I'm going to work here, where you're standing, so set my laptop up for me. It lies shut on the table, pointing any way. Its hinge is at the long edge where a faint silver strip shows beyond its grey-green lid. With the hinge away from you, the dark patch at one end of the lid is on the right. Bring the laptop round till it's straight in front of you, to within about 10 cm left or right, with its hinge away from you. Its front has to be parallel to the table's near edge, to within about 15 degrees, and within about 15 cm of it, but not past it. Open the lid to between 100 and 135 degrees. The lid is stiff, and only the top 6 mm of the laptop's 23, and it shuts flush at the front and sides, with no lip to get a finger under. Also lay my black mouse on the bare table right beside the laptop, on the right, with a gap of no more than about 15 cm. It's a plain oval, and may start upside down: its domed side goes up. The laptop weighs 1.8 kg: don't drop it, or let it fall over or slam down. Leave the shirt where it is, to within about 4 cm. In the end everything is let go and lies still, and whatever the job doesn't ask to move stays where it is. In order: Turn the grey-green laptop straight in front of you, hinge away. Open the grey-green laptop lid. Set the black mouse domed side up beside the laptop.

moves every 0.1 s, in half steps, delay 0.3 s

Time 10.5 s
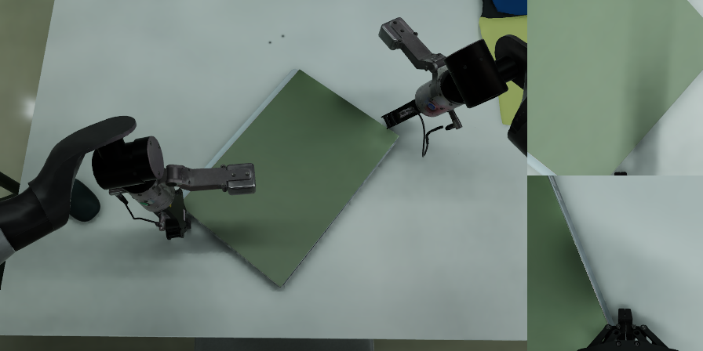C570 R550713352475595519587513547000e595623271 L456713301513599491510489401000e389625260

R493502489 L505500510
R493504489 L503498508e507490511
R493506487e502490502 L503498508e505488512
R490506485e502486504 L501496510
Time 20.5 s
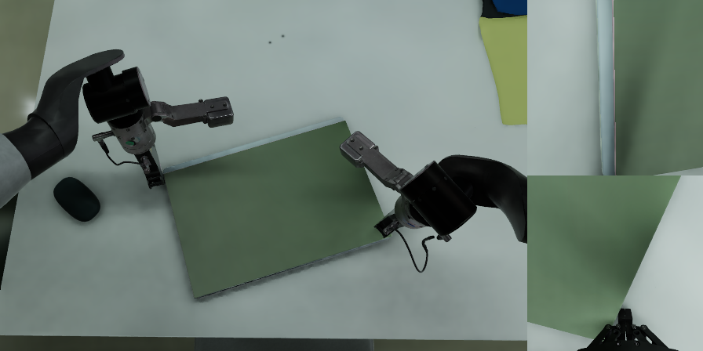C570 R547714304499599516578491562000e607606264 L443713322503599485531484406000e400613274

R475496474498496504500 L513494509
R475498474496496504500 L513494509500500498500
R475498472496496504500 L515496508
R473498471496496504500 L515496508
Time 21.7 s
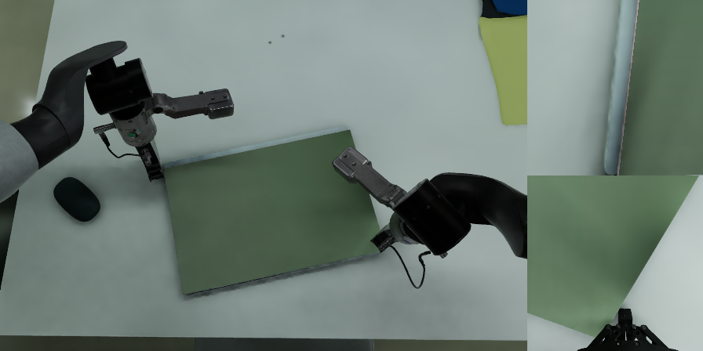C570 R545713299500599516576489564000e607606263 L442713325501599485533485407000e403612276

R498500500 L502502496
R500502500 L503504492
R500504498500500502500 L503504488
R502506498 L502506484498500498500
R502506496498500502500 L502506484
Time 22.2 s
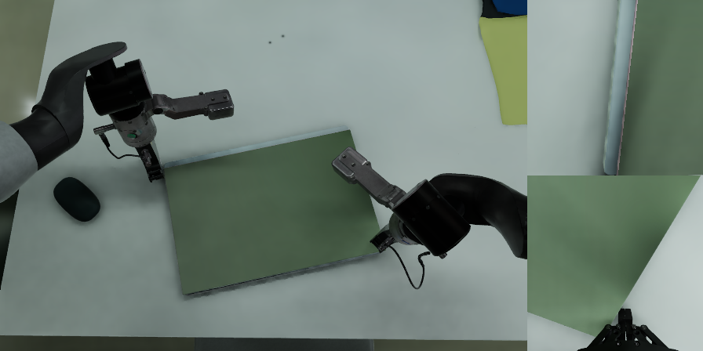C570 R544713298500599516576489564000e607606263 L442713325501599485533486407000e403612276

R501506494 L500508484500502498500
R503508494498500502500 L500508484
R503508494496500504500 L500508484
R503508494 L501508486500500498500
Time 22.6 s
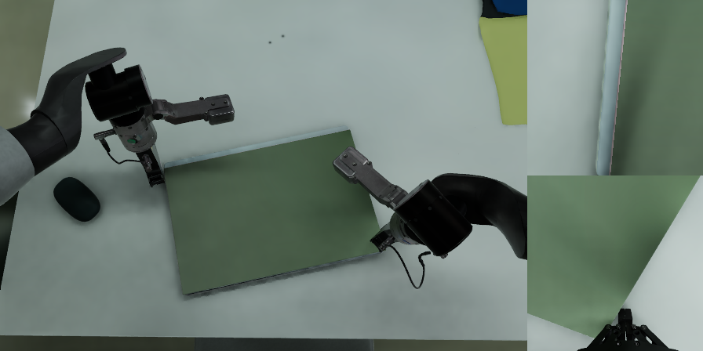C570 R544713299499599517576490564000e608606263 L443713323502599485532485406000e401612275

R503508494 L499508486
R499506492 L503504490
R493504493 L508502495
R491504491 L508500501
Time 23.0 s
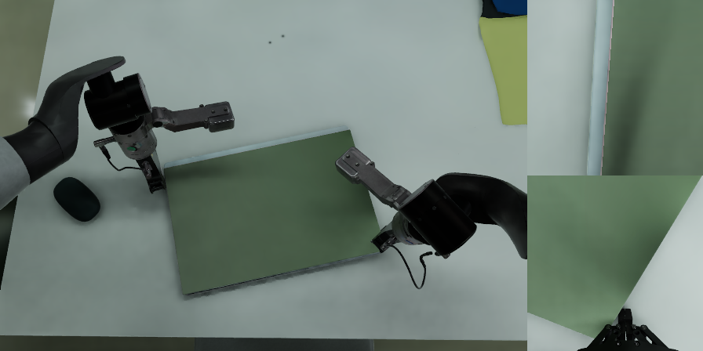C570 R544714298497599516576492564000e608606262 L443714320503599485531485406000e400612274

R487504487 L510500501
R486502483 L509500505
R484500480 L509498509e513490511
R481500476496496502500 L507498513e515490512
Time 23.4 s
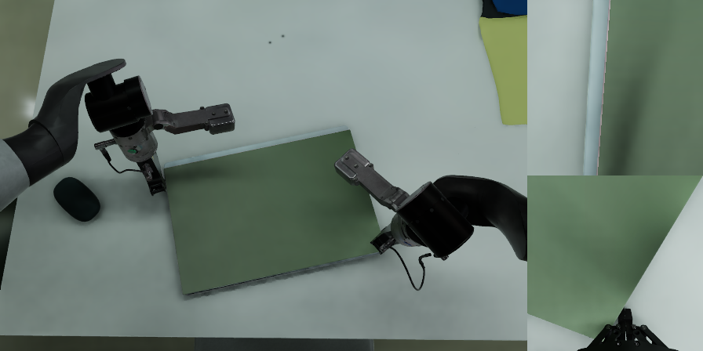C570 R545714298498599516576491564000e608607263 L443714319503599485531485406000e399613273

R481500474496494502500 L508496517502500500500
R479500474496494502500 L508494519
R479498474 L510494519
R477498476 L510494517502500500500
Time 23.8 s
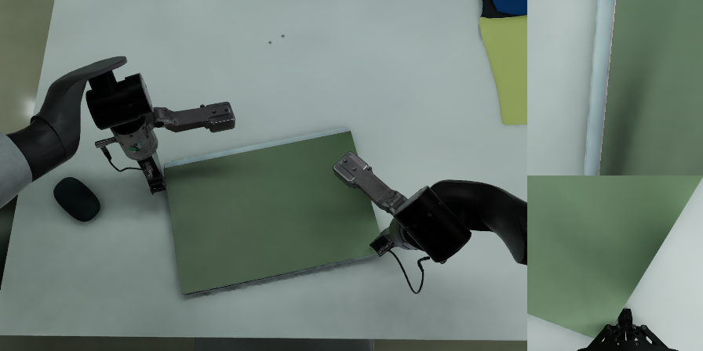C570 R544714297499599517576490564000e608607263 L443714320502599484532484407000e401611275

R478498478498496502500 L510494517
R478498478 L510494515500500500500
R477498476 L510494515
R478498480498496502500 L510494515500500500500
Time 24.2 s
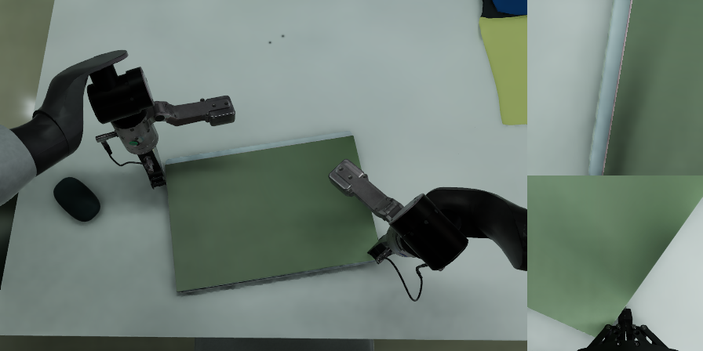C570 R543714294500599516575489565000e607607263 L443714323502599484534484407000e403611276

R478498482 L512496515
R480498486e498510500 L511496511
R480498484e500510500 L511496509502500500500
R480498482 L511496511
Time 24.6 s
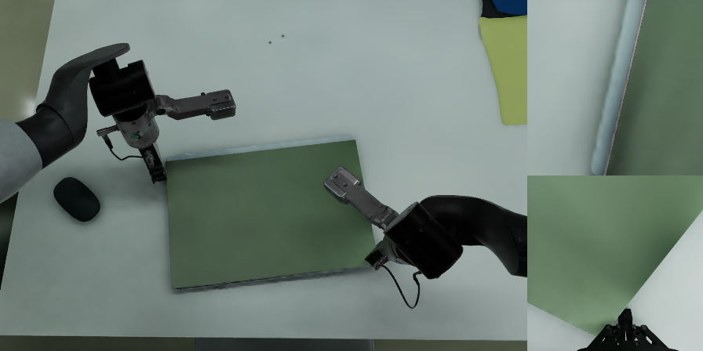C570 R542714291501599516574488566000e607608264 L443714325501599484535484408000e405611277

R478498482498496504500 L511496511
R480498484 L511496511
R480498486 L513498511
R480498486 L513498509500500498500
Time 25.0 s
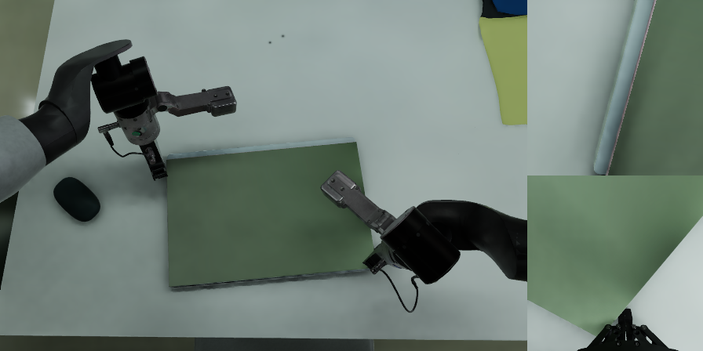C570 R541714290501599517574488567000e607609264 L443713326500599484536485408000e406611278

R481498488498498502500 L513498507
R480498486 L513498507e513490507
R480498486 L513498507500500500500e513490509
R478498484498496504500 L513498509
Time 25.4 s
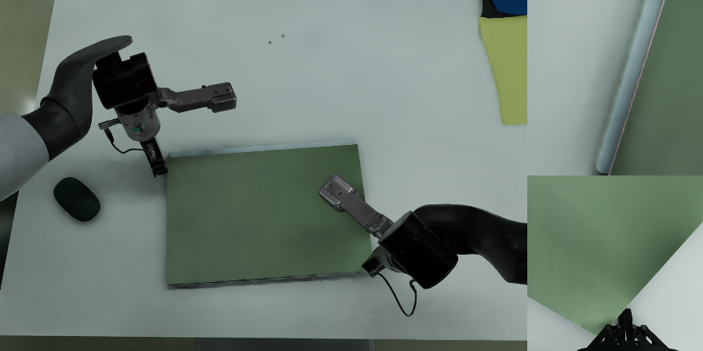C570 R540714289501599517573488567000e606609264 L443713328500599484536485408000e407611279

R480498486 L513498507
R481496488 L513498505
R481496488 L513498505
R481496488498498502500 L515498506
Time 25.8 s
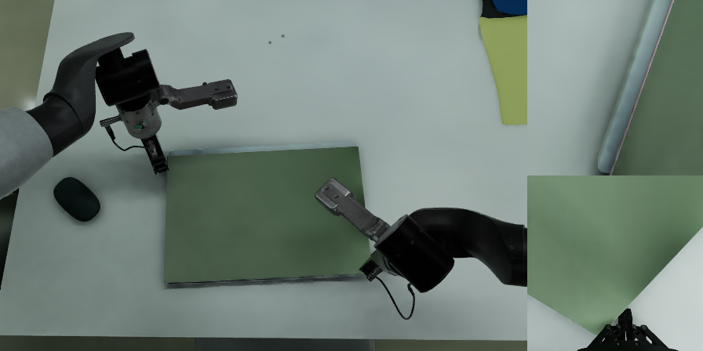C570 R539714288502599517572487568000e606609265 L443713329499599484537485408000e409610280

R483498492 L515498504
R485498496 L512500503
R485498496 L512500501
R485498496 L512500501
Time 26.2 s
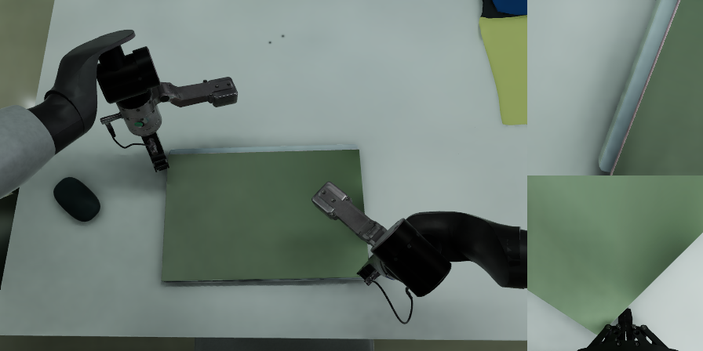C570 R539714286502599516572488568000e605609265 L443713330499599484538486408000e409610280

R485498496 L512500501
R485498496 L512500501
R485498496 L512500501
R485498496 L514500501
R485498496 L514500501
R485498496 L512500501
R485498496 L512500501
R485498496 L512500501
R485498496 L512500501
R485498496 L512500501
R498494498 L504496500
R508490499 L494492501
R510490499 L492492501
R512484501 L490488501
R510476499 L488482499
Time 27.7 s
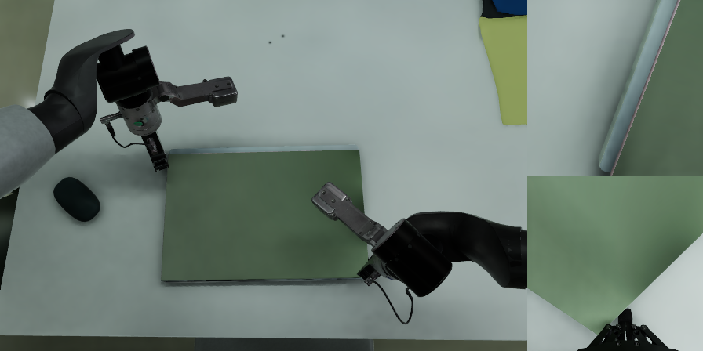C570 R539713286501599516572489569000e606609265 L443713330500599484537485408000e409610280

R508470501500498500500 L488478499
R508472503 L488480499
R504480502503494506500 L491482489502500498500
R502486500503488510500 L494482481503502494500
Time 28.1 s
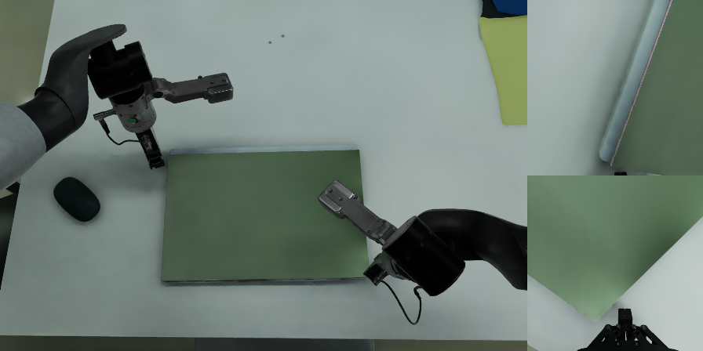C570 R540710285500599515571489569000e609607262 L442710330501599484536485408000e407608279

R504490498501486510500 L496484478503502492500
R504496496501488508500 L497490476505504489500
R504500496501488508500 L499498472505504489500
R503502494501488508500 L501502470505504489500
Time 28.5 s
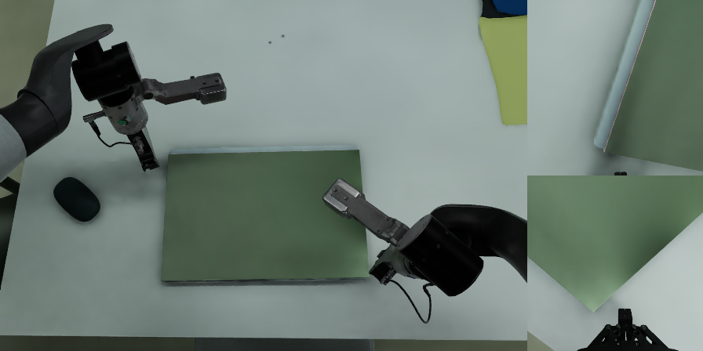C570 R541706286494598517567491574000e612605257 L441706327503599485535485407000e402606276

R504502496501488508500 L501502470505504487500
R502504496501490506500 L499502474501504490500
R504502496501492506500 L499504474501504492500
R502502496501488508500 L501504470503504490500
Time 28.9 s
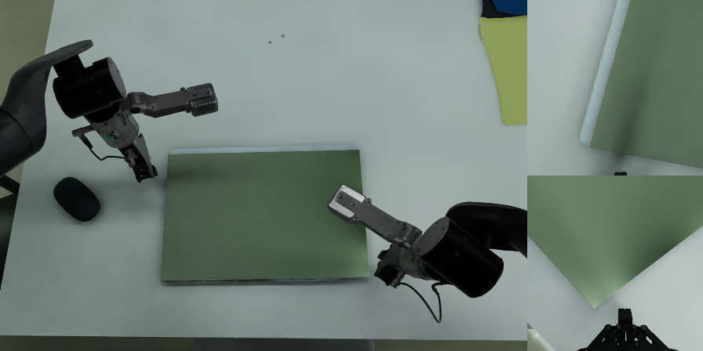C570 R540705286487598518560494580000e616604252 L441705323510599489531487406000e395605270

R502502498501488510500 L498504466505504489500
R504504498501488510500 L498504466505504489500
R506504497501492506500 L501504474503504492500
R504502498499492506500 L499504474501504492500
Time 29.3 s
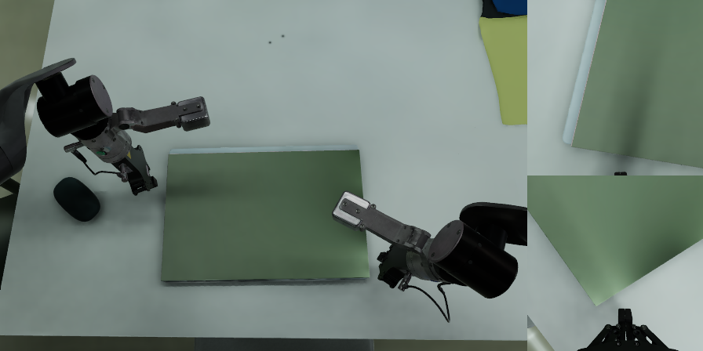C570 R540706285479596517553496585000e618604248 L441705317517598491527487405000e389606265

R502502498501488508500 L499504472503504490500
R504504500503488508500 L497504468505504489500
R504504498501488508500 L499504468505504489500
R504502498501492506500e510512479 L499504474503504492500
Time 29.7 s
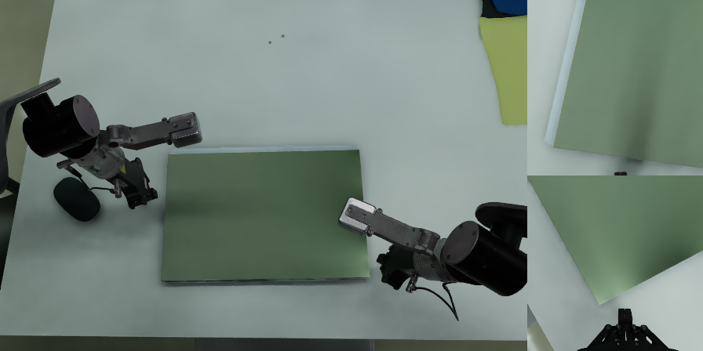C570 R540706285472595516546499589000e620603245 L442705312524597493523488403000e384606259

R504502500501492506500e510514477 L497504474501504492500
R502504496499490508500 L497506470503504490500
R504506496501488508500 L496506466503504490500
R504506496501488508500 L498506464503504490500
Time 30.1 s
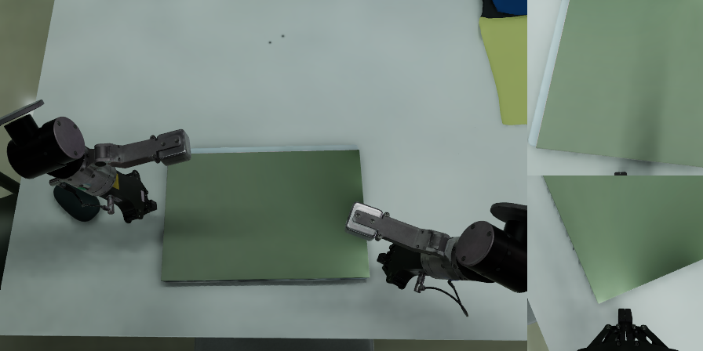C570 R540706285466593515538499592000e622603241 L442705307531595496519490402000e380607252

R504504498501492506500 L499506472503504492500
R504502500501492506500 L497506472503504492500
R504502498501488508500 L497506470503504492500
R506504497501488508500 L496506466503504490500
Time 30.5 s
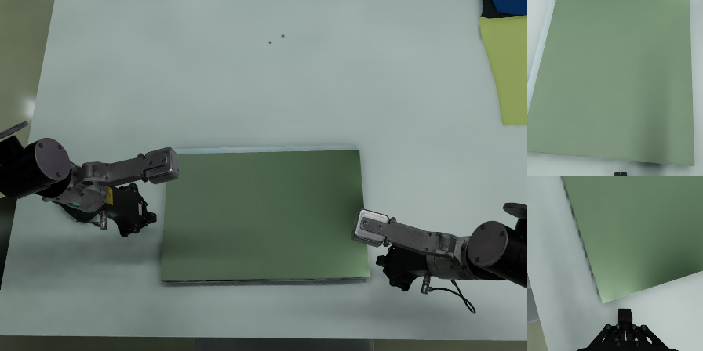C570 R539706284459590512530501595000e623604238 L442706301539592498515491401000e376607246

R506504497501488508500e504510485 L498506466503504490500
R504504498501490506500e505512487 L497506472501502492500
R504506498501492506500 L497506474501504494500
R502504496501492506500 L497506474503504494500
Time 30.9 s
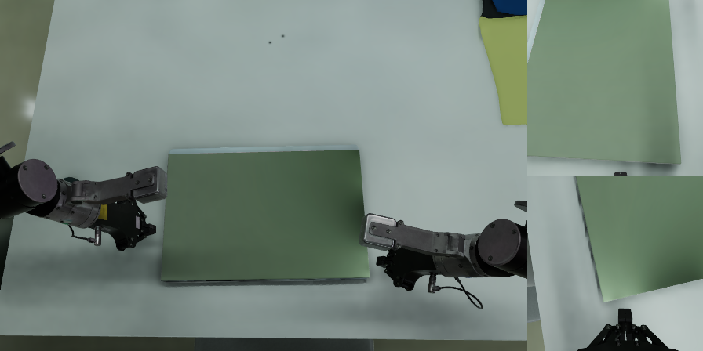C570 R539706284453588509522501598000e623604237 L442706296545589499511494401000e374607240

R504504496501492506500 L499504472501502492500
R504506496498492504500 L497504474501502492500
R506506495498494504500 L498506478501502494500
R504504496500492504500 L498506480502502496500
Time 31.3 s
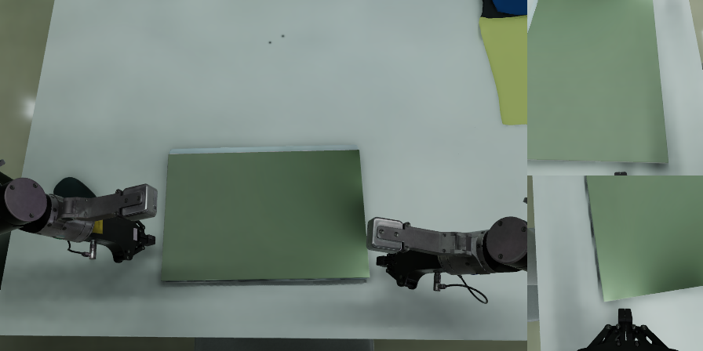C570 R539706284448585507515501599000e624605235 L443706292551586500508496400000e372607235

R504506496500494504500 L498506482502502496500
R504506498 L497504486
R504506496498496502500 L497506486500502498500
R501506494498494502500 L499506486
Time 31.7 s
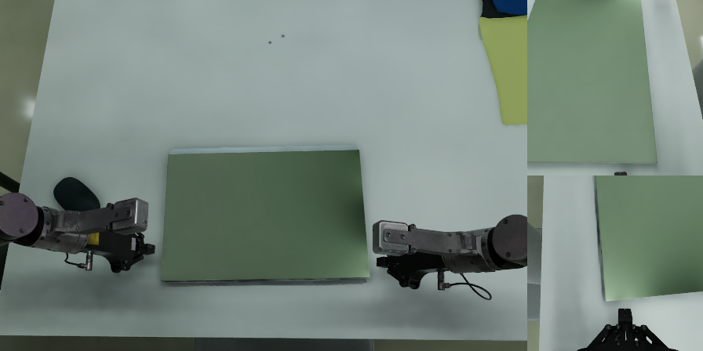C570 R539706284444583505509500600000e624606236 L443706288555584501506497400000e371607231

R504506496500496502500 L499508486500502496500
R501506494500496502500 L499506488
R504506496 L495506488500500498500
R504506496498496500500 L495506488
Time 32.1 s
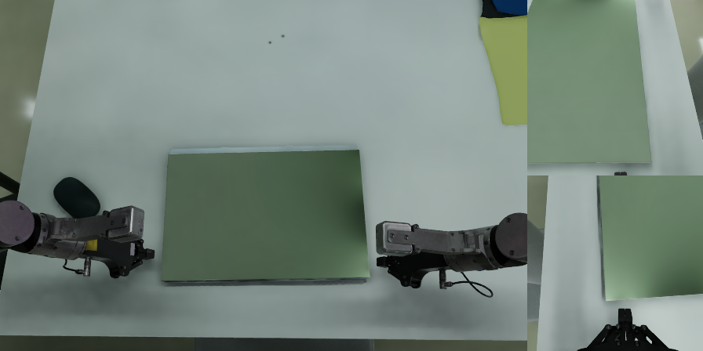C570 R539707284442582504507500600000e624606236 L443706286557582501504498400000e371607229

R504506496498494502500 L497506488500502498500
R502506496 L499506488
R502506496500496502500 L497508488500500498500
R502504496 L497508488502500498500
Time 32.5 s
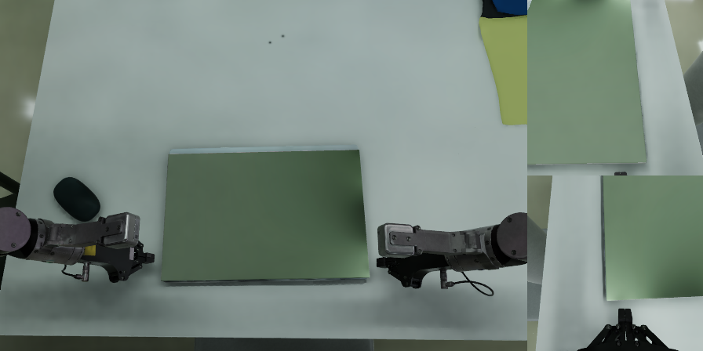C570 R539707283441581502504500600000e623606236 L443707285559581501503499400000e371607228

R504506496500496502500 L497506486502502498500
R502504496500494502500 L497504486
R502506496498494502500 L497506488500502498500
R500504498 L499506490
